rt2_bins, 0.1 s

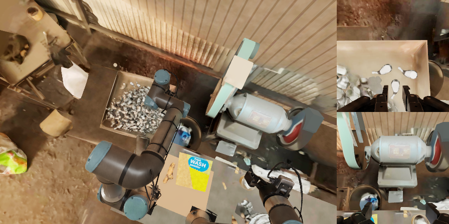R 367 -240 422, 47 1 -88, 1 -100 -1, 88. L 625 303 54, 0 0 -100, 5 -100 0, 27. Camera 301 143 1234, 20 7 -98, 38 -92 1

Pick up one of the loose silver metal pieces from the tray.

0 128 128 128 128 128 128 0 128 128 128 128 128 128 179
